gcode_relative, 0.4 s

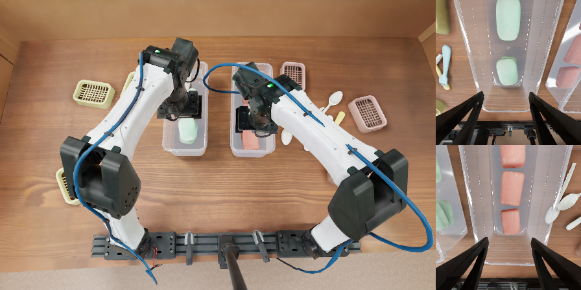R 328 -84 124, 13 0 -99, -4 -100 -1, 68. L 359 122 142, 2 -1 -100, -2 -100 0, 72. Camera 63 26 786, 30 -1 -95, -1 -100 0

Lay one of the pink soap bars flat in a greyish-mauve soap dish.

T1 G91 G1 X0.6 Y-1.7 Z-10.3 A-0.1 B0.7 C0.1 S67.1
T2 G91 G1 X-2.9 Y4.7 Z-13.6 A1.2 B1.5 C-0.2 S71.8
